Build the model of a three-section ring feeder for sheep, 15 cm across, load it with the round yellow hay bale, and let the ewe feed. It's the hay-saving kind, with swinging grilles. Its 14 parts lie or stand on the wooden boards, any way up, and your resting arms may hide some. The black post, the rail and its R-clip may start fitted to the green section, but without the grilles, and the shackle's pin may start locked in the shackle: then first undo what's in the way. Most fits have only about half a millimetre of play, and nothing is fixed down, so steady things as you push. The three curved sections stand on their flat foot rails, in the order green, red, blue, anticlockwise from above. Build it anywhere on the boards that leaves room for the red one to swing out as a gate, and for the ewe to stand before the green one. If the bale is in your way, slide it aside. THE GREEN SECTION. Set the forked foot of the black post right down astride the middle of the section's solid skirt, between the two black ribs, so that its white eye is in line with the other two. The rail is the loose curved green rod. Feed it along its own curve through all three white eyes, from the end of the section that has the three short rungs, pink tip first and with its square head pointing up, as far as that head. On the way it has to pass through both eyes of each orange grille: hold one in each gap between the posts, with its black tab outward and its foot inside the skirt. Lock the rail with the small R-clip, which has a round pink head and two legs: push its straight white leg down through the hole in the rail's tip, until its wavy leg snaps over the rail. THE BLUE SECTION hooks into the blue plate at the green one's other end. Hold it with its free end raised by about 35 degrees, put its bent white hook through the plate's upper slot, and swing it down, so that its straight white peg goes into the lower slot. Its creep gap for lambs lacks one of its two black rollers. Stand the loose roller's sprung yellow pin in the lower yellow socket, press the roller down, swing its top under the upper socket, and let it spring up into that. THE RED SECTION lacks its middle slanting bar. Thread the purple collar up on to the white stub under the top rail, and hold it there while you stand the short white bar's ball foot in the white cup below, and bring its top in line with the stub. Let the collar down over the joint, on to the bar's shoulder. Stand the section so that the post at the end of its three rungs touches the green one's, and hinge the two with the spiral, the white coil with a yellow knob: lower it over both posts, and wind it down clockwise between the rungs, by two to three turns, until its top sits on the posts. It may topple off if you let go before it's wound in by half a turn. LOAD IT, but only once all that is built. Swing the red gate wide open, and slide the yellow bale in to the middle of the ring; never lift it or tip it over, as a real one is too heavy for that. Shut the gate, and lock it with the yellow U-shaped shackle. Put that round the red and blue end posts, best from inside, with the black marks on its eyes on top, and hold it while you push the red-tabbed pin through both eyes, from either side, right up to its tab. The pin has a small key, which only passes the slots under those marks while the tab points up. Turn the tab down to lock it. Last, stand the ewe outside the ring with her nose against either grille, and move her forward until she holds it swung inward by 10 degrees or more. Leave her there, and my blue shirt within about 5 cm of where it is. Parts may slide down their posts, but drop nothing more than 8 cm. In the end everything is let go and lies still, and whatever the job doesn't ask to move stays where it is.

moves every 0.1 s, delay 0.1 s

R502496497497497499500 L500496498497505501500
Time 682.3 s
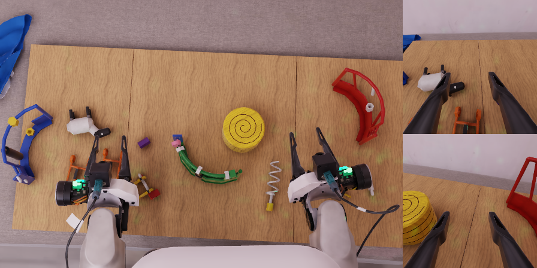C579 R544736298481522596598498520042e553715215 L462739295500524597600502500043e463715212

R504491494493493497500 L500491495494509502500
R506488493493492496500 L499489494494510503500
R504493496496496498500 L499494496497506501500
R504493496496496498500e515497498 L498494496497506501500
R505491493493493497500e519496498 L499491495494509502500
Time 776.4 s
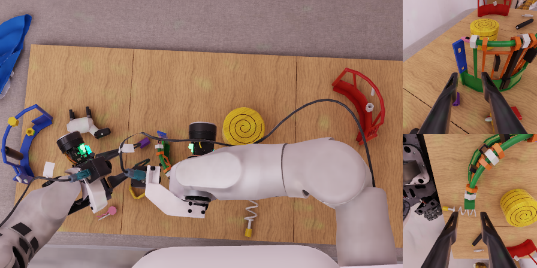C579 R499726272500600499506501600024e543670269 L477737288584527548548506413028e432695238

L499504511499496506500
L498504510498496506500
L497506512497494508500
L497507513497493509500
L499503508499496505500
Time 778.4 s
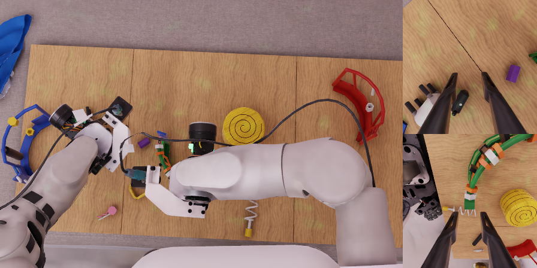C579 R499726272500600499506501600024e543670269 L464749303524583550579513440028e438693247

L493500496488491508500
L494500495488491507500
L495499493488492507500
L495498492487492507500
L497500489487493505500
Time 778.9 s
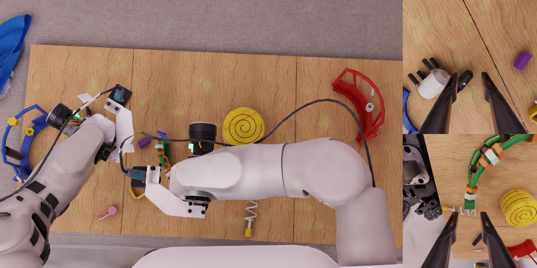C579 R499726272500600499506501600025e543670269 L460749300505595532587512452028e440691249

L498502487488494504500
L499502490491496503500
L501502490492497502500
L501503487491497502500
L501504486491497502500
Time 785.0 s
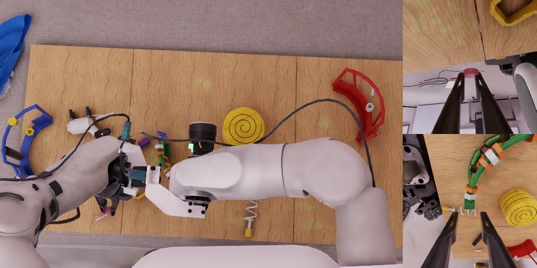C579 R499726272500600499506501600025e543670269 L461749263490588454596496472014e440684254

hold
hold
R500494500
R500488500
R499489501
R500495501
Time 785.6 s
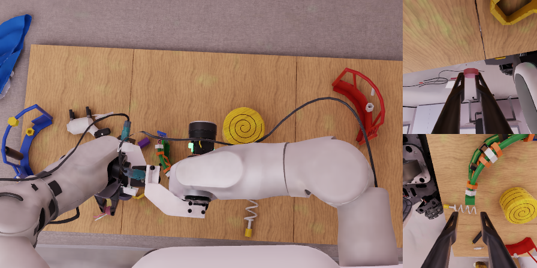C579 R499723272500600499506501600025e544668269 L461749263490588454596496472014e440684254

hold
hold
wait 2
R508497501e508498501
R525490501e526494502
R537485501e539491500
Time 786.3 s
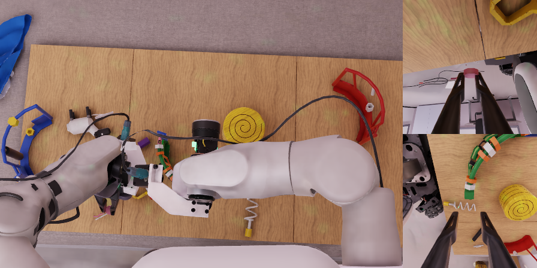C579 R502721272500600499506501600025e546667269 L461749263491588454596496472014e440684254

R531487501e533492498
R514494500e515496498
R503499500
hold
hold
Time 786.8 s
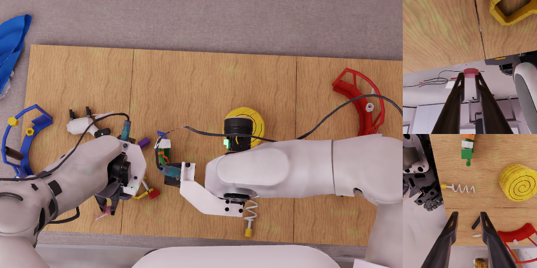C579 R511717272500600499506501600025e557665269 L461749263491588454596496472014e439684254

hold
L495496516508499500490e497496499
L483483550526496502490e489488497
L471468575540493504490e483482494
L473467561534494504490e486484494
L487483526515497502490e493493497
L498497505503500500490
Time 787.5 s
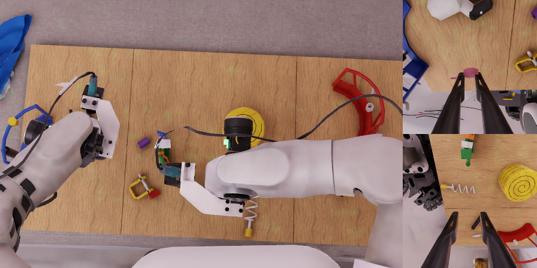C579 R511717272500600499506501600025e557665269 L451738287488599496598512481014e434678252

hold
hold
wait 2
L502501501501500499490e500501500
L509502503504501496490e500504499
L518504505507502492490e500508497
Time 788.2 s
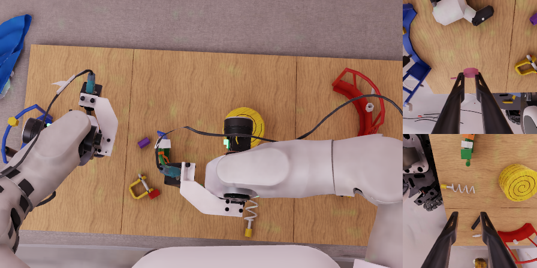C579 R511717272500600499506501600025e557665269 L452738288489599499598511481014e434679252

L525504507509502488490e500511496
L531502509512502485490e500514494
L534499511516501482490e500516491
L535495513518498480490e500518489
L532489514519496479490e500519487
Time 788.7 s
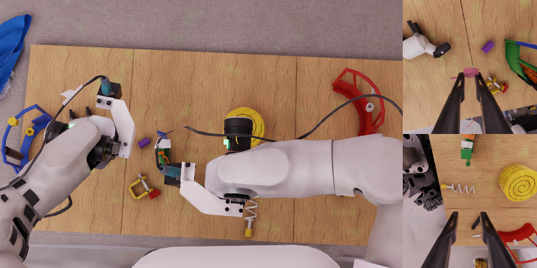C579 R511717272500600499506501600025e557665269 L466738294515596523597490479014e434685249

L526483516521493478490e500519485
L517478517522490479490e499519483
L508474517522488480490e499518481
L498471516522486482490e499516480
L489470514522484485490e499514480
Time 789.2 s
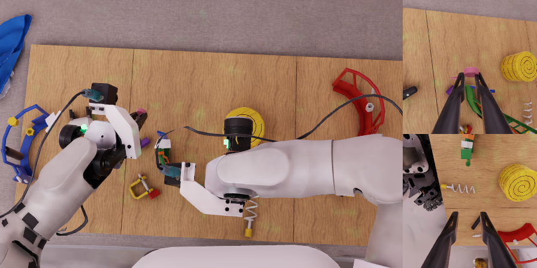C579 R511717272500600499506501600025e557665269 L476727304538568563591462485014e434694241

L482471511520484487490e499512480
L477474507518484489490e499510481
L475477504516485492490e499508483
L477481501513487495490e499506485
L482486500509491497490e500504489
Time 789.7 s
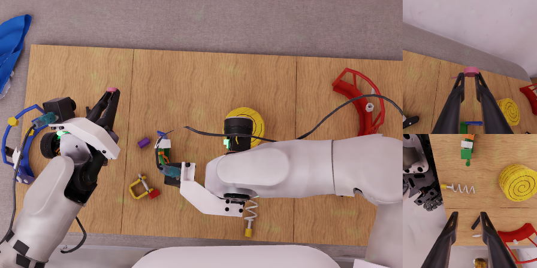C579 R511717272500600499506501600025e557665269 L465712309526534590586449495014e434700232

L489493500505495498490e500502494
L496497500502498499490e500501497
hold
hold
hold
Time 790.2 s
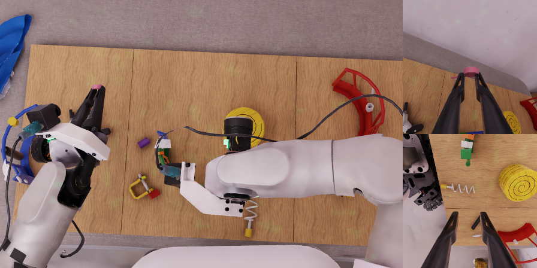C579 R511717272500600499506501600025e557665269 L461709309521527594585447497014e434701228

hold
L515510490497503496490e502503496
L545528468491510488490e506510487
L565538449486515481490e510513479
L553529454487512483490e508510482
L524512477494505492490e504504492
L506502495
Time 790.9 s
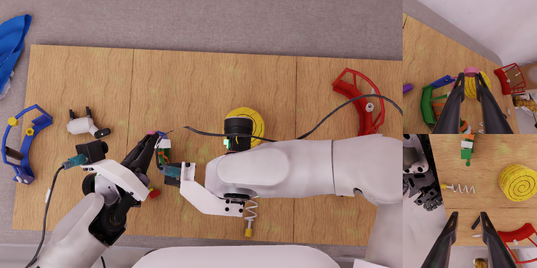C579 R511717272500600499506501600025e557665269 L482721292542534584570429494014e437705223

hold
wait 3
L500502500
L499503499
L500503499
L500504499500499500490
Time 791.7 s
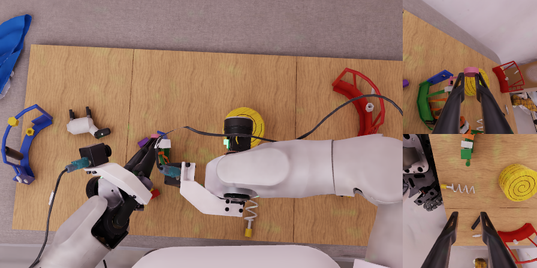C579 R511717272500600499506501600025e557665269 L483722292542534584570428494014e437705222

L500504499
L500504498
L500502499
hold
hold
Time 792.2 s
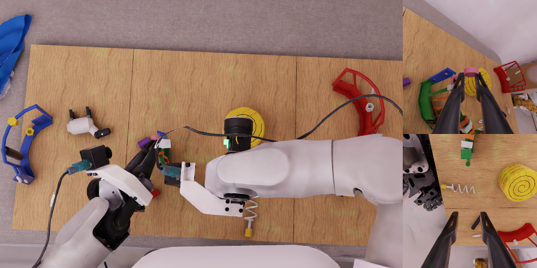C579 R511717272500600499506501600025e557665269 L483723291542534584570428495014e438706222

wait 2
L500502500
L500504500
L500503499
L500502499
L500503500
L500503500
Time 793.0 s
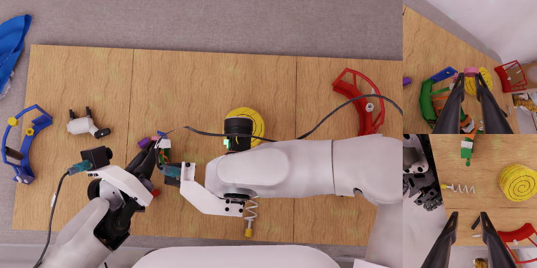C579 R511717272500600499506501600025e557665269 L483725291542534584569428495014e438706221

L500503500
L500503500
L500503500
L500504499
L500504499
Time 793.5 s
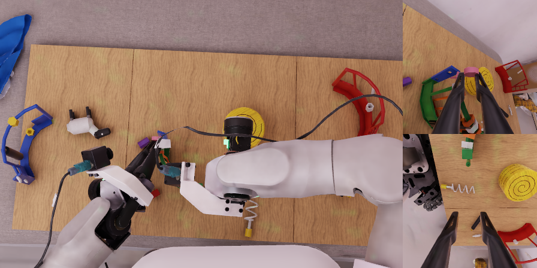C579 R511717272500600499506501600025e557665269 L483726291542534584569428494014e438706221

L500504500
L500504500
L500503500
hold
hold
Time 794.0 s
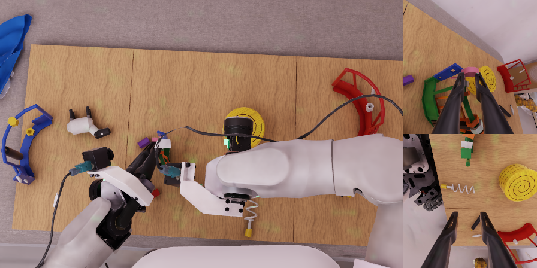C579 R511717272500600499506501600025e557665269 L483728291542534584570428495014e439706221

hold
hold
L500500500500499500516
L500500500500499500516
L500500499500500500512
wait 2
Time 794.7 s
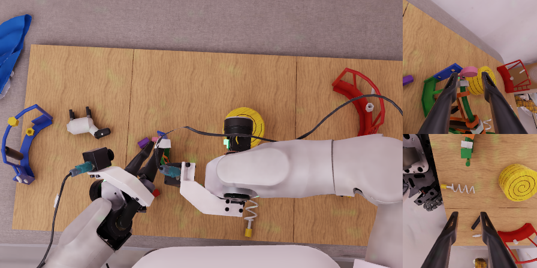C579 R511717272500600499506501600025e557665269 L483728291541534585569428495028e439706221

hold
L498499497
L497498494
L496497494
L496497495
L496497495
L496498495
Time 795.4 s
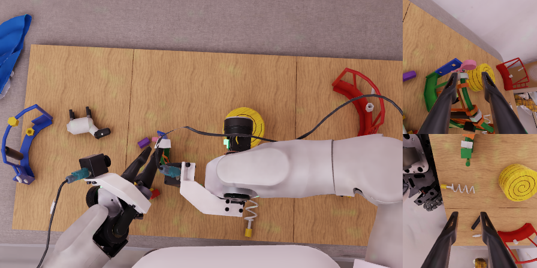C579 R511717272500600499506501600025e557665269 L482726288542534584570428495028e437705219

L497498497
L497494496
L496489494
L495488493
L497492496
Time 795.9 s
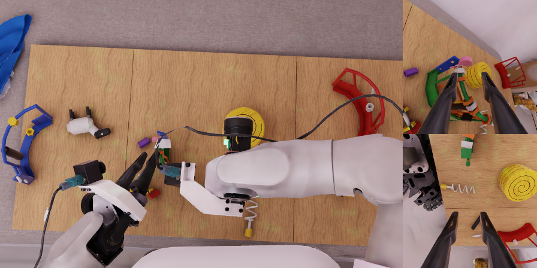C579 R511717272500600499506501600025e557665269 L480723286541534584570428495028e435704217

L499497499
hold
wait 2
R499500501e500500500
R498499503502500501500e500500500
R495499505505499503500e500499500
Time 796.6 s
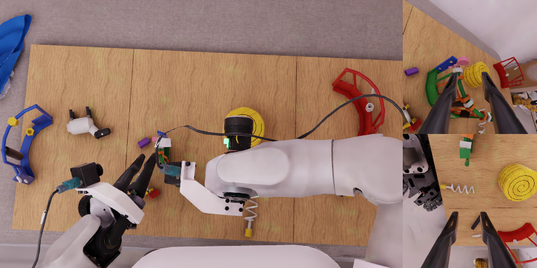C579 R511717273500600500506500600025e557665269 L480722285541534585570428495028e434703216

R492499508507498505500e500499500
R490497511508497507500e500499500
R488496514510497508500e500499500
R486494517513497509500e500499500
R484492519514496511500e499499500
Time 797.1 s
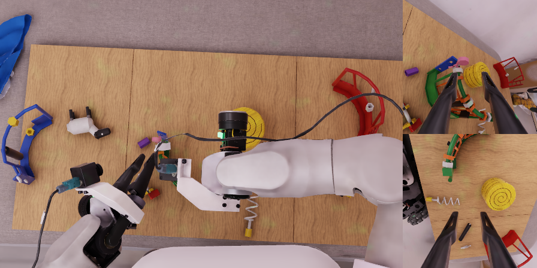C579 R506716278488598515503485599025e557664269 L480722285541534585570428495028e434703216

R482489519516494512500e499499500
R480486520517493513500e499499500
R478483519518492514500e499498500
R477479518520490514500e499498500
R476476516521488514500e499498500
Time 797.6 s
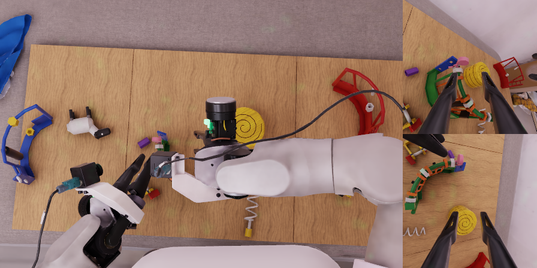C579 R496709289462583540498456590025e556664269 L480722285541534585570428495028e434703216

R475473513521487515500e499498500
R475470509522486515500e499498500
R475468504523484515500e499499500
R476467499523481514500e499498500
R477467494524480513500e499498500
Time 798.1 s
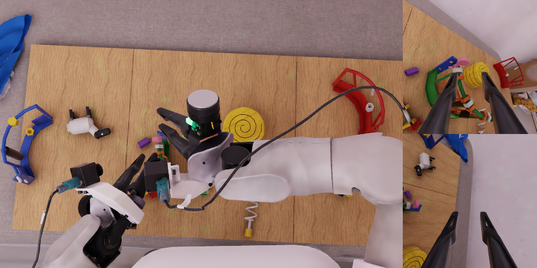C579 R483694293429548552494423563025e556663269 L480722285541534585570428495028e434703216

R479467489524479512500e499498500
R481469483524477511500e499498500
R484472478525476510500e499498500
R486476473526475508500e498498500
R490481469526474505500e498498500
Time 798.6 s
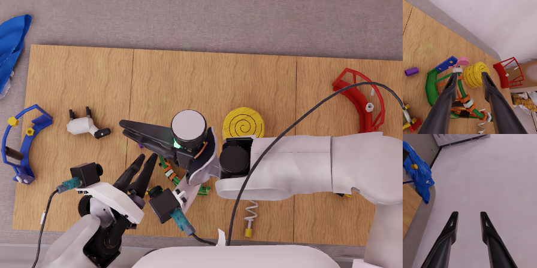C579 R473678284405510529495402519025e555662269 L480722285541534585570428495028e434703216

R493487467526474503500e499498500
R497493467526474501500e499498500
R500499467526474499500e498498500
R504505468526474498500e498498500
R507510471526475496500e498498500
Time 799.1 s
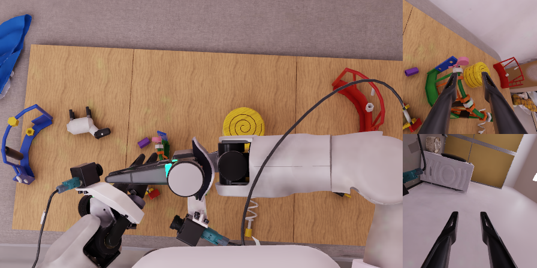C579 R472674267402504482501405470025e555661269 L480722285541534585570428495028e434703216

R509515475526477494500e499498500
R511519479526478492500e498498500
R514522484525479491500e498498500
R516523490525480490500e499499500
R516525495524482489500e499499500
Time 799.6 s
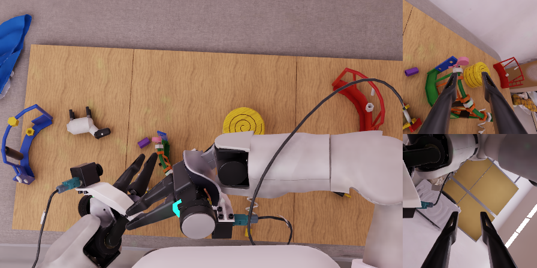C579 R479684255419534452511428431025e554661269 L480722285541534585570428495028e434703216

R516524500523484489500e498499500
R517523505523485488500e499498500
R517521509522487489500e499498500
R516519511521489489500e499498500
R516517513520491489500e499499500
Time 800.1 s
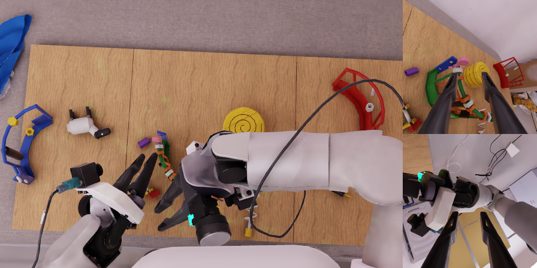C579 R488697257444569454522459411025e554660269 L480722285541534585570428495028e434703216

R514513514518492490500e499499500
R513511514516493490500e499499500
R511509514515494491500e499499500
R509506513513495493500e499499500
R508504512510496494500e500499500
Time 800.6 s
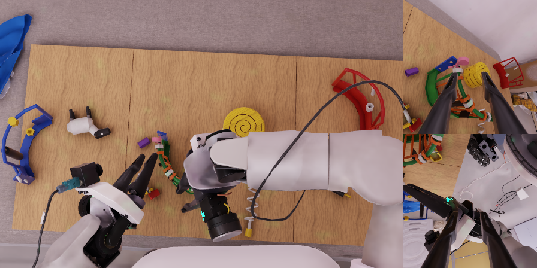C579 R495704265464589473529484406025e554660269 L480722285541534585570428495028e434703216

R506503510508497495500e500499500
R504502507506498497500e500499500
R502501504504499499500e500499500
Re500500500
hold
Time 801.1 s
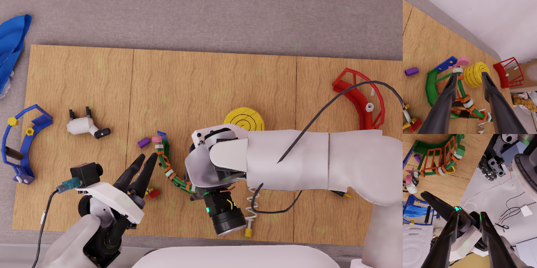C579 R497705269470594483532493406025e553659269 L480722285541534585570428495028e434703216

hold
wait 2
R500503501501500499500e498501500
R502512506503501496500e496503501
R505525512507500493500e492507501
R508535518511499491500e489510501
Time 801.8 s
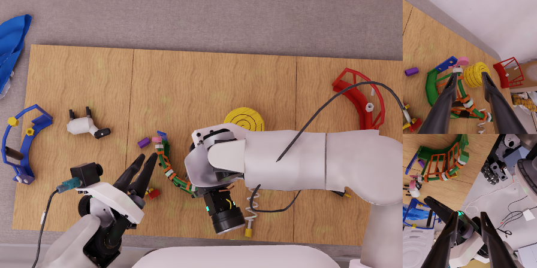C579 R498709271474596487532496405025e552660269 L480722285541534585570428495028e434703216

R511541521514498488500e487513501
R514544523517496486500e485515500
R516543523518492486500e484515499
R517539523519489486500e485515498
R516533522519488487500e486514498
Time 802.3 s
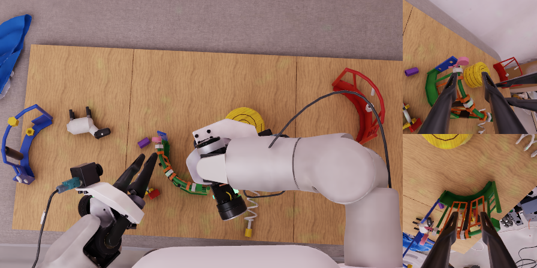C579 R505729283495599516542516411025e545667269 L480722285541534585570428495028e434703216

R513527519516487488500e487513497
R510520516514487490500e489511497
R506514512511489492500e491508497
R503508507506494495500e494505498
R501503503502498499500e498502499
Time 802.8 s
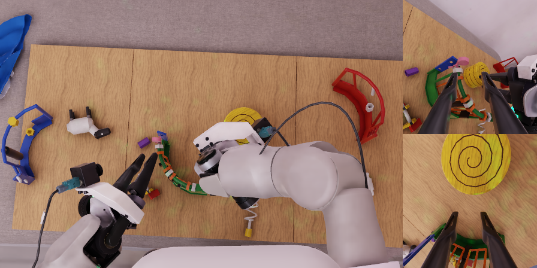C579 R510741291506591541564528428025e540673268 L480722285541534585570428495028e434703216

hold
hold
hold
hold
R500500500500500500517
R500500500500500500517
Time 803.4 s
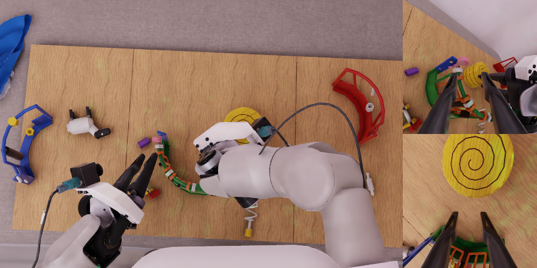C579 R510741292505591542564529429028e540673268 L480722285541534585570428495028e434703216

R500500500500500500510
hold
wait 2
R500506500
R500512500
R500515499
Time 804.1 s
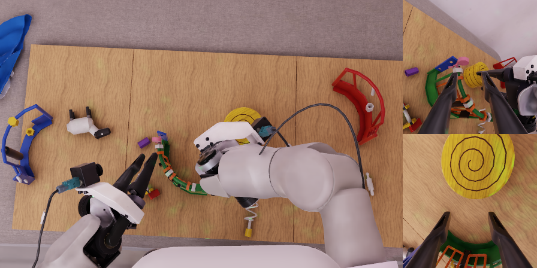C579 R511742292505591542564529429041e539674267 L480722285541534585570428495028e434703216

R500515500
R500515500e502517496
R500512499e503516496
R505508502
R509505507
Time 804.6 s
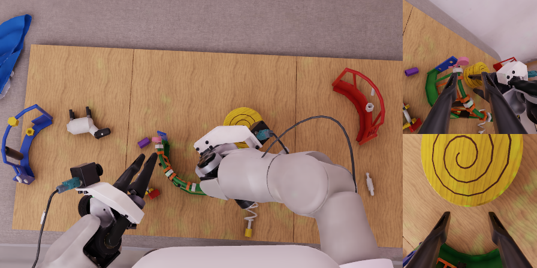C579 R511749292505591542564529429041e539681266 L480722285541534585570428495028e434703216

R512502510500507500500
R511501511500513499500
R507501508500511499500
R508501505500509500500
R511500505500511500500
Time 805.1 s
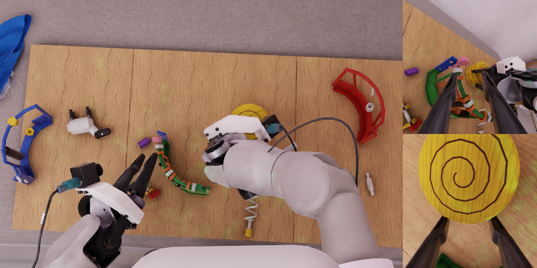C579 R515750296511591541554529421041e540682265 L480722285541534585570428495028e434703216

R514500507500514500500
R508501504500508500500
R509502503500506500500
R513502503500508500500
R516502504500510500500
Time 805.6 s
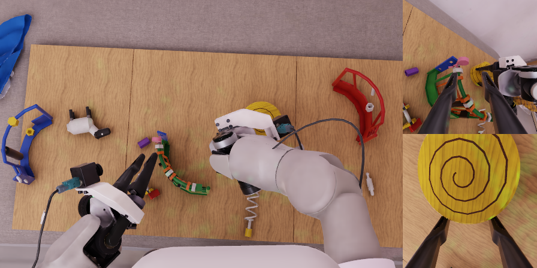C579 R520750299517591538540529413041e541683265 L480722285541534585570428495028e434703216

R515503504500510500500
R510502502500507500500
R510502501500506500500
R512503500499506500500
R513503499499506499500
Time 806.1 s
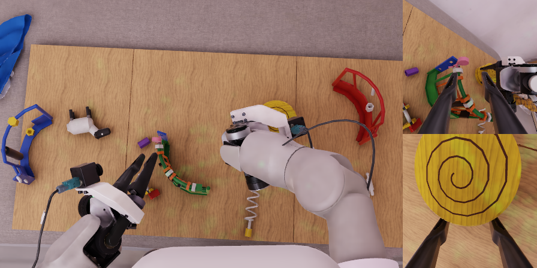C579 R526751300522591536528529409041e544684265 L480722285541534585570428495028e434703216

R512503500500505499500
R512503500500505499500
R508502500500504500500
R508502500500503500500
R508502499500503500500
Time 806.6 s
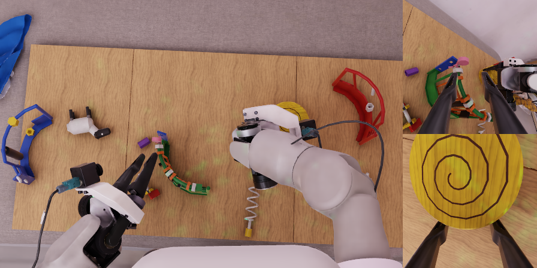C579 R531752300525591534521529407042e546685265 L480722285541534585570428495028e434703216

R507502498
R506502498499502500500
R506502499
R506502499499502500500
R506502498
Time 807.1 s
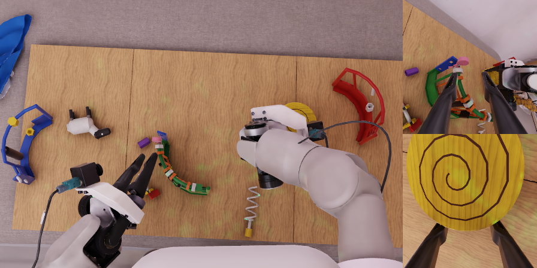C579 R534752300526591533518529406042e548685265 L480722285541534585570428495028e434703216

R504502498
R504502499500501500500
R504501499
R504501498500502500500
R504501499
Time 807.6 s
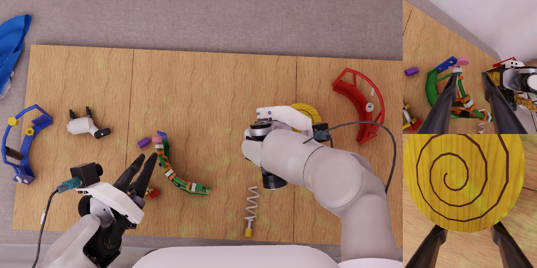C579 R536753300527591533516529406042e550685265 L480722285541534585570428495028e434703216

R504501499
R504501499
R504501499499501499500
R504501499
R504501499
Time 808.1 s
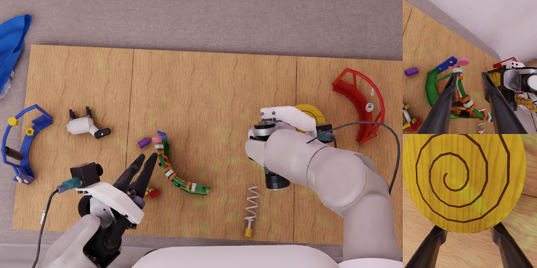C579 R538753300527591532514529405042e551685265 L480722285541534585570428495028e434703216

R504502499500501500500
R502502499
R501501499
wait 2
R498500499
R495500498
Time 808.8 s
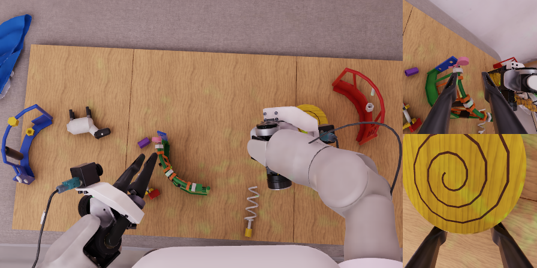C579 R539753300528591532513529405042e551685265 L480722285541534585570428495028e434703216

R493500498
R493501499
R495500500
R494495498500500500486
R492491496500500500486
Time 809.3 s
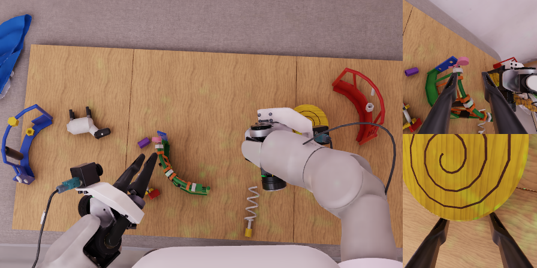C579 R536753299528591532513529405039e549685265 L480722285541534585570428495028e434703216

R492490497500500501492
R495494499
R498498500
hold
hold
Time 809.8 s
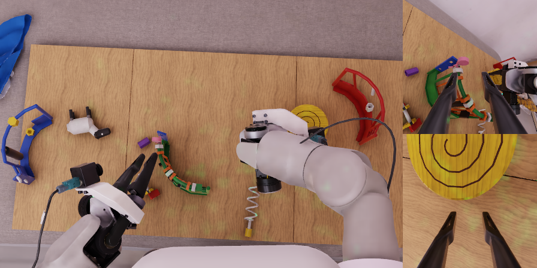C579 R534750298528591532513529405029e550683266 L480722285541534585570428495028e434703216

R500500499499500502500e502499501
R500500495497500506500e509495501
R501499491495500512500e518491502
R500497487494500518500e524488502
R499494484493501521500e528485500
R497490482493501521500e528485498
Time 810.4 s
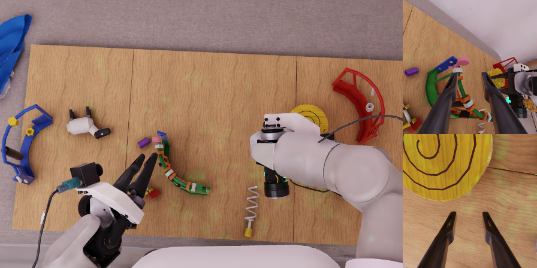C579 R534750294508597524508523403029e557679267 L480722285541534585570428495028e434703216

R495488482494501520500e525486497
R495488485495501517500e520489496
R497491490497501511500e513493497
R499496496499501505500e506497499
hold
